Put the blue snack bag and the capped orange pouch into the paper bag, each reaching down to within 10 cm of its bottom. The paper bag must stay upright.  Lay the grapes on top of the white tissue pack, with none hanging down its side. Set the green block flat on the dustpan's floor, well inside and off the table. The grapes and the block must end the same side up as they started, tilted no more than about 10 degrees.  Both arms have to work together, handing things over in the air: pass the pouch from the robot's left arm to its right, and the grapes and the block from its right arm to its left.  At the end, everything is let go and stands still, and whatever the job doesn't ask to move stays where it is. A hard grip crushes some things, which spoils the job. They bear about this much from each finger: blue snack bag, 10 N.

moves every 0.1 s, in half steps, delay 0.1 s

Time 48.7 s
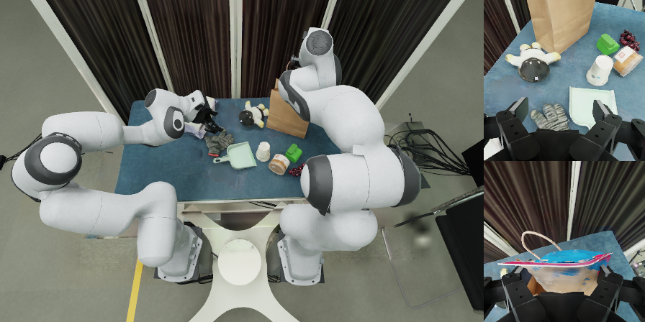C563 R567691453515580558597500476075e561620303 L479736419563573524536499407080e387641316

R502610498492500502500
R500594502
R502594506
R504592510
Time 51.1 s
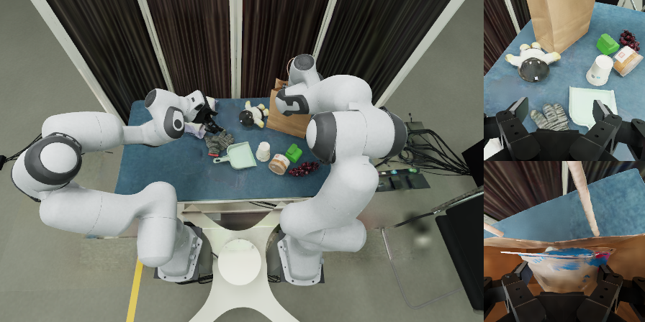C563 R565742456512594532593501464075e569629335 L479736419563574524536499407080e387641316

R496524504492500506500
R496522502494498504500
R496522500494498504500
R496522500494498504500
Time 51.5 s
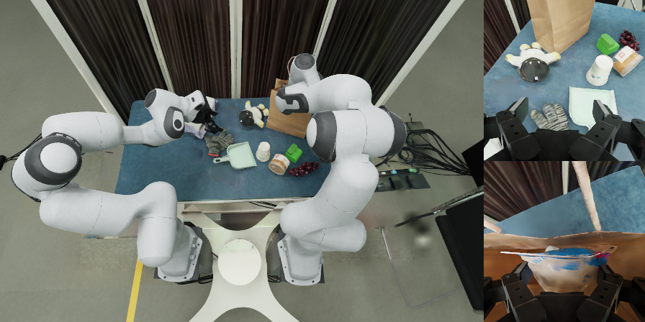C563 R565743457511594531593502463075e569629336 L479736419563574524536499407080e387641316

R496522500494498504500
R496520500494498504500
R496514502
R498504502
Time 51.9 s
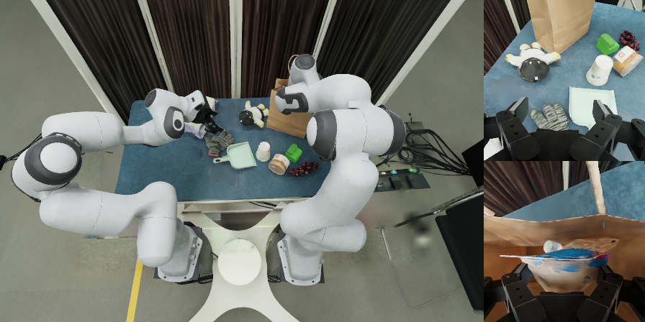C563 R564745456509595529593502464075e569630337 L479736419563574524536499407080e387641316

R500496502
R500492502
R500492502
R500492500
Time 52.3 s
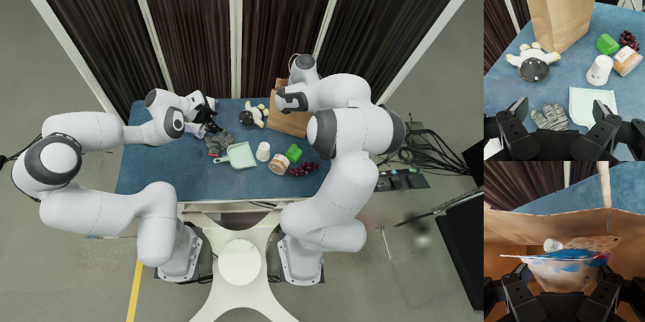C563 R564746456508596528593502464075e570630338 L479736419563574524536499407080e387641316

R500494500
R502496498
R502496498
R502496498
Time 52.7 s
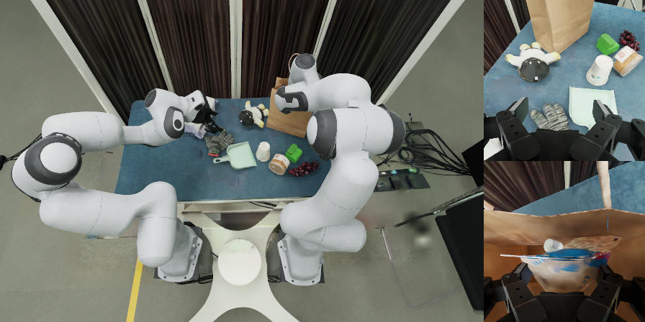C563 R564746457508595529593502464075e570630338 L479736419563574524536499407080e387641316

R502496498
R502496498
R502496496
R500496496
R500498496
R500498496
R500500496
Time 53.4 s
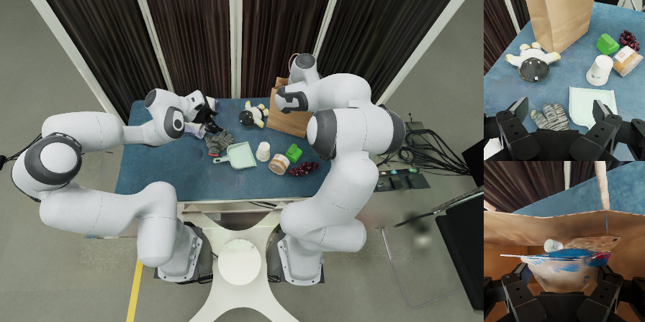C563 R564745457509595529593503464075e569630338 L479736419563574524536499407080e387641316

R500502496
R500502496
R500502496
R500502496500500500508
R500502496500500500508
R500502496500500500506
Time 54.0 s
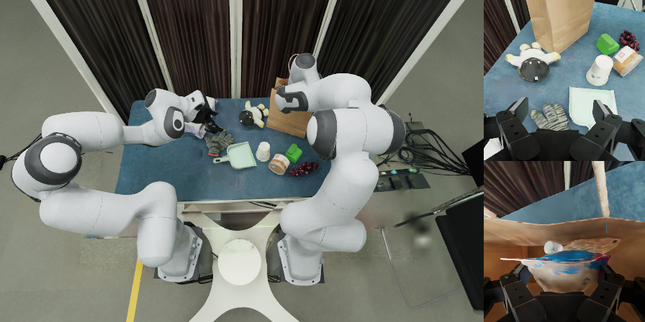C563 R564745457509595529593502464080e569630338 L479736419563574524536499407080e387641316

R500502496
R500500498
hold
R498478494
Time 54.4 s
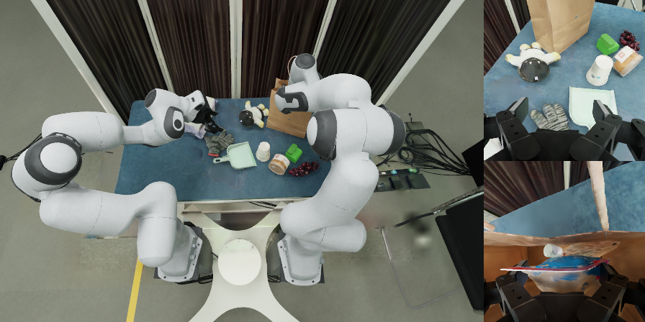C563 R564745456509595529593502464083e569630337 L479736419563574524536499407080e387641316

R496458490
R495432484
R493416480
R493394476
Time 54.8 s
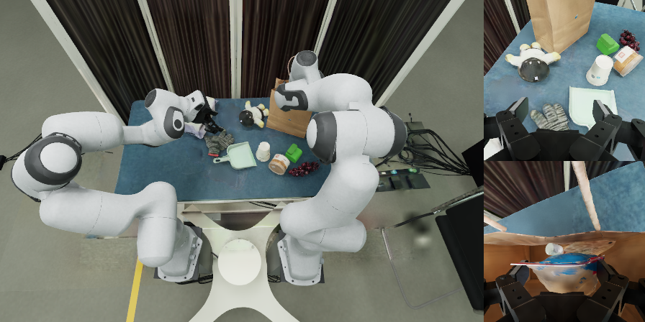C563 R564740456508595529593503464083e568628334 L479736419563574524536499407080e387641316

R493382474
R493368472
R493358472
R490364463498500500473
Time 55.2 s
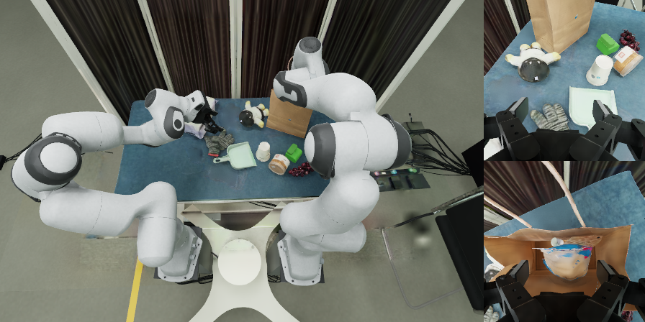C563 R563723452509595529593503464083e565624323 L479736419563574524536499407080e387641316

R488374455498502500473
R485408437496504502476
R482438425494508502485
R482466425494508502494
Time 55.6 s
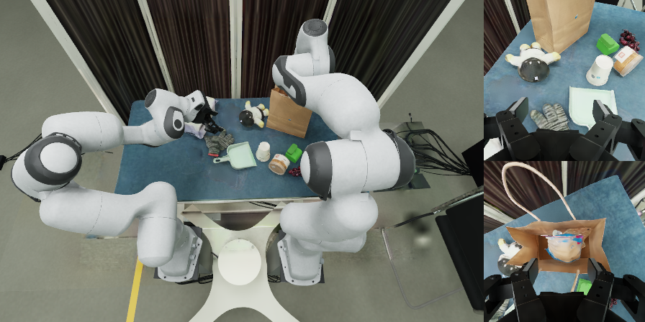C563 R561704444509596528592502462058e561621310 L479736419563574524536499407080e387641316

R480486417494510502500
R478498409494512502500
R477502403494514504500
R482500427496512502500
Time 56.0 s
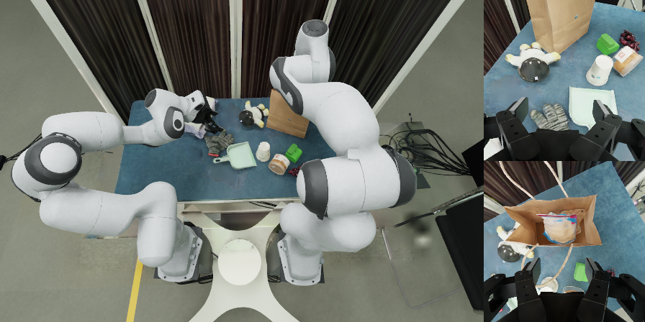C563 R559701432509597523591502458055e558620300 L479736419563574524536499407080e387641316

R484508427496512502500
R486516425496514502500
R485522431496514502500
R489538431496514502500
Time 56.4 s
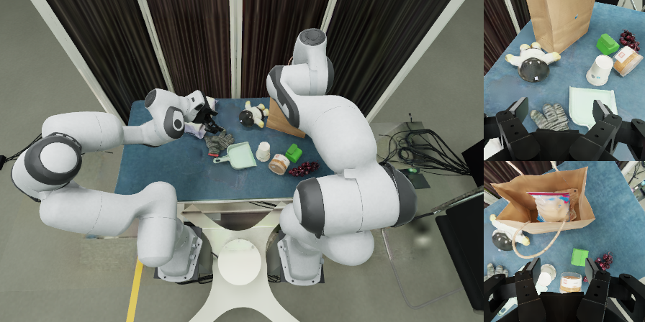C563 R557703421509598520589501454055e556621291 L479736419563574524536499407080e387641316

R493552434496514504500
R495548448498512504500
R500562462500512502500
R503570476502512502500
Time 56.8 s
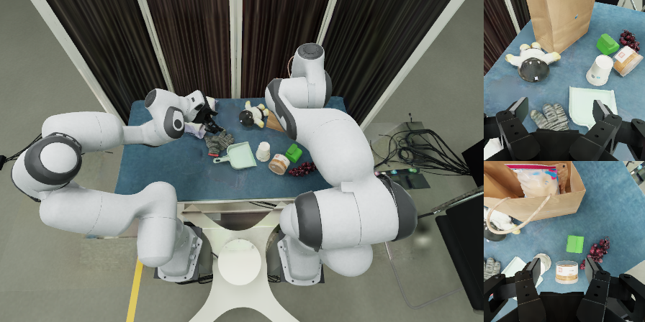C563 R557710411510598515586499449055e555622285 L479736419563574524536499407080e387641316

R505578484502512502500
R505588488502510502500
R504592494502510504500
R506596500502510504500
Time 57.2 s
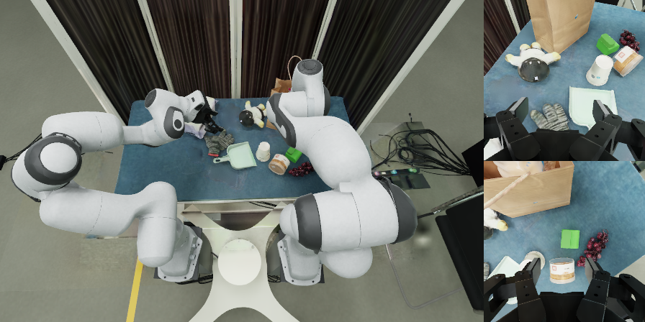C563 R559721406510599513584499445055e555622285 L479736419563574524536499407080e387641316

R502572508502508502500
R504574510502506502500
R507578514502506502500
R511590513502508502500
